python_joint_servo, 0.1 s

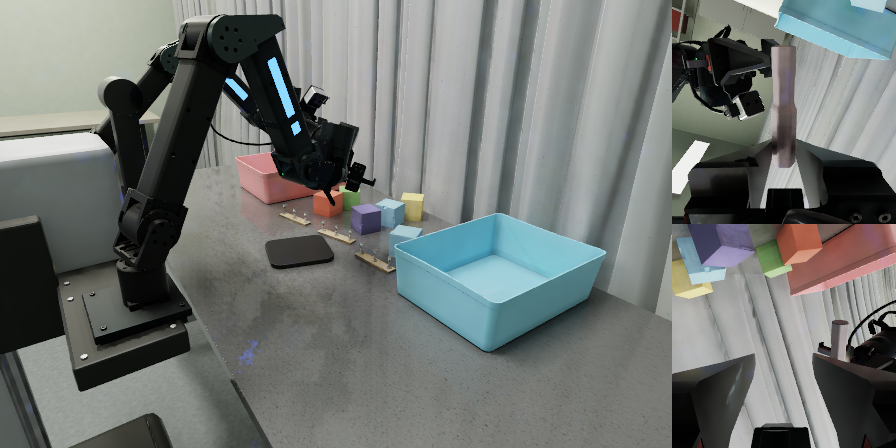R joints 11 117 51 50 -36 6, 464 -57 201, 65 72 -25, -66 69 29, 46. L joints -5 134 87 38 81 -10, 490 41 271, 6 -100 -3, 94 7 -34, 22. Camera -80 -836 470, 52 76 -39, 82 -57 -1
right.servo_j([0.188, 2.042, 0.881, 0.867, -0.626, 0.098])
right.gripper.move(0.046)
left.servo_j([-0.080, 2.347, 1.514, 0.671, 1.416, -0.178])
left.gripper.move(0.022)

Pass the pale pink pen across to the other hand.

right.servo_j([0.191, 2.041, 0.978, 0.796, -0.800, 0.092])
right.gripper.move(0.047)
left.gripper.move(0.000)
